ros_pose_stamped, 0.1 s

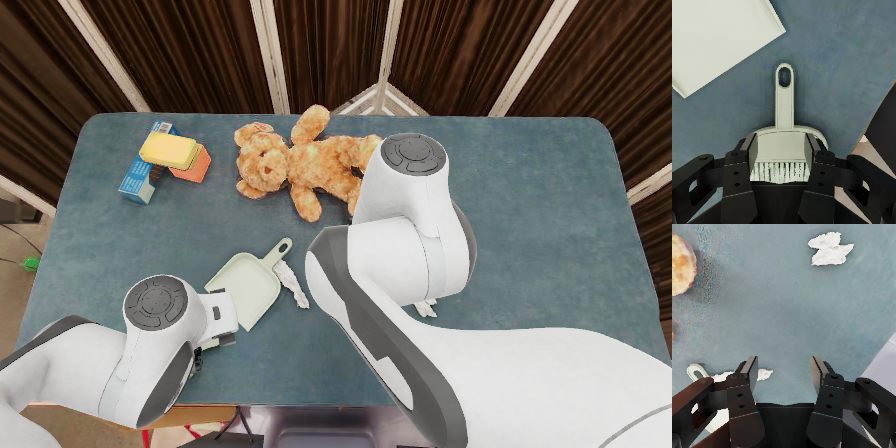R 414 -44 190, -11 7 -99, -86 -51 6, 48. L 277 277 80, -6 19 -98, -93 -36 -1, 43. Camera 228 -1 863, 37 2 -93, 7 -100 0
right_pose: {position: {x: 0.4143, y: -0.0443, z: 0.1902}, orientation: {x: -0.866, y: 0.495, z: 0.067, w: 0.003}}
right_gripper: {position: 0.0481}
left_pose: {position: {x: 0.2770, y: 0.2768, z: 0.0800}, orientation: {x: -0.819, y: 0.564, z: 0.079, w: 0.062}}
left_gripper: {position: 0.0426}

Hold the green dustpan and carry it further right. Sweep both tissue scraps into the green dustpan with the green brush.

right_pose: {position: {x: 0.4339, y: -0.0055, z: 0.1660}, orientation: {x: -0.886, y: 0.455, z: 0.090, w: 0.011}}
right_gripper: {position: 0.0480}
left_pose: {position: {x: 0.2742, y: 0.2757, z: 0.0616}, orientation: {x: -0.822, y: 0.561, z: 0.086, w: 0.054}}
left_gripper: {position: 0.0422}
